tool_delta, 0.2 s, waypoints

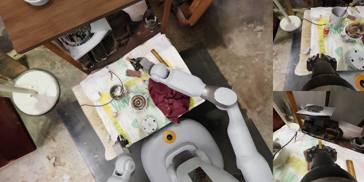R -40 1214 264, -56 74 38, 57 1 82, 14. L -113 1231 -236, -17 92 34, 89 -1 46, 13. Camera 1244, 0 100 5, 100 0 0

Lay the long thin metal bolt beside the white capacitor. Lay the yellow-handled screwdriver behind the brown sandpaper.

R492505516501500498486 L500500501500499500503
